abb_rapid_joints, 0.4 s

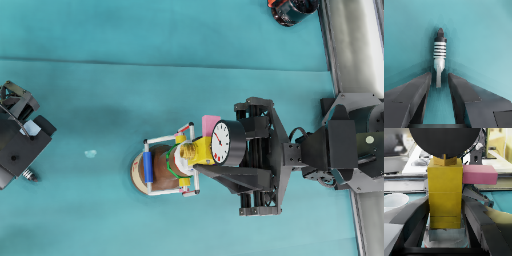R joints 10 3 52 18 -62 -10, -42 -19 212, 7 99 10, 100 -7 -1, 25. L joints 17 -6 62 -61 28 110, -12 200 14, -33 -38 -86, -76 65 1, 15. Camera -114 199 696, 19 -38 -90, -9 -92 37
T_ROB_R: MoveAbsJ [10.4,2.9,51.5,18.1,-61.9,-10.4], vmax, fine, tool0;
T_ROB_R: g_MoveTo 25.5;
T_ROB_L: MoveAbsJ [17.2,-5.8,61.7,-61.0,28.5,110.1], vmax, fine, tool0;
T_ROB_L: g_MoveTo 15.1;

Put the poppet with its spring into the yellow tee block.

T_ROB_R: g_MoveTo 0.0;
T_ROB_L: MoveAbsJ [17.8,-6.2,62.0,-60.7,28.5,109.9], vmax, fine, tool0;
T_ROB_L: g_MoveTo 15.2;
